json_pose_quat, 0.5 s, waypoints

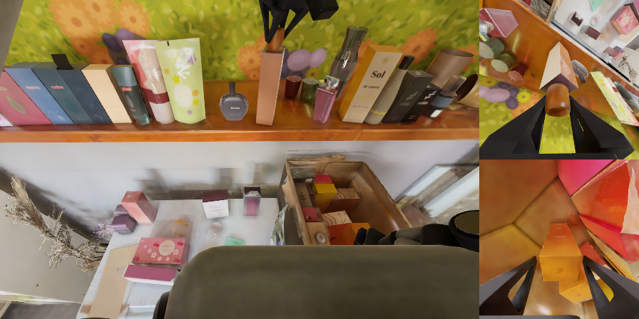R 193 -283 145, 0 1 -100, 62 79 1, 78. L 548 -23 570, 22 13 -97, -50 87 0, 36. Base. Camera 63 60 671, 69 0 -72, 0 -100 0
{"right": {"position": [0.193, -0.283, 0.145], "rotation": [0.001, 0.325, 0.946, 0.003], "gripper": 0.078}, "left": {"position": [0.548, -0.023, 0.570], "rotation": [0.125, -0.257, 0.958, 0.033], "gripper": 0.036}, "base": [0.000, 0.000, 0.000]}

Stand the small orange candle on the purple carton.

{"right": {"position": [0.194, -0.282, 0.145], "rotation": [0.001, 0.324, 0.946, 0.004], "gripper": 0.072}, "left": {"position": [0.548, -0.024, 0.570], "rotation": [0.125, -0.257, 0.958, 0.032], "gripper": 0.061}, "base": [0.000, 0.000, -0.001]}
